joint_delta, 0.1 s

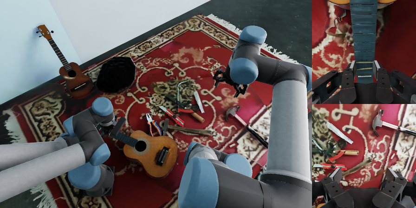R joints -204 -116 116 -88 -91 17, 324 -310 317, -4 -1 -100, -65 -76 3, 85. L joints -234 -127 154 -112 -82 63, 239 267 97, 7 15 -99, -89 45 1, 32. Camera -144 8 968, 53 0 -85, -2 -100 -2

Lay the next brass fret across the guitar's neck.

L500499501499499499472
